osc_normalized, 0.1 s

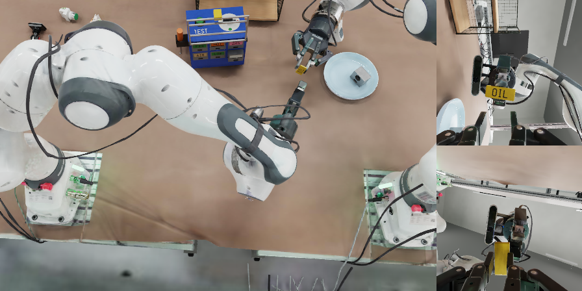R 321 -194 183, -92 39 0, -38 -91 -16, 19. L 248 -187 183, 92 -39 0, 0 0 100, 29. Camera -250 19 1061, 34 2 -94, 6 -100 0

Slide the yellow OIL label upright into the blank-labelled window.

[0.001, 0.002, 0.005, 0.230, -0.093, -0.002, 1.00, 0.024, -0.005, -0.005, -0.001, -0.004, -0.024, 0.29]
